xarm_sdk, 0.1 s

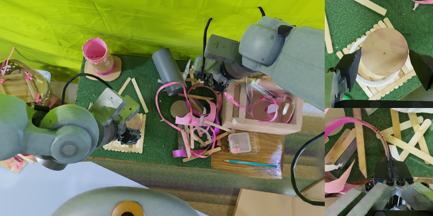R 509 -189 29, 3 23 -97, 99 -12 0, 2. L 365 16 51, 21 -19 -96, -59 -81 4, 62. Camera 272 -83 757, 20 2 -98, 10 -100 0
right.set_servo_cartesian([509.0, -188.9, 29.4, -179.9, -13.2, 83.0])
right.set_gripper_position(20)
left.set_servo_cartesian([364.9, 15.9, 50.8, 177.9, -16.3, -35.6])
left.set_gripper_position(571)

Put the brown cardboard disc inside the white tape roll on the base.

right.set_servo_cartesian([509.5, -189.1, 28.8, -179.9, -13.2, 82.9])
right.set_gripper_position(0)
left.set_servo_cartesian([362.8, 23.6, 52.6, 177.9, -16.8, -35.6])
left.set_gripper_position(471)
